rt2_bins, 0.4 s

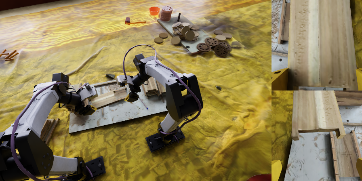R 273 -93 159, 5 75 -66, 100 -6 1, 94. L 276 83 153, 3 -60 -80, -100 -2 -3, 74. Camera -114 -28 740, 53 -18 -83, -36 -93 -3

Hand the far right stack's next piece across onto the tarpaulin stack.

0 125 70 123 130 130 42 0 124 211 134 129 128 180 167
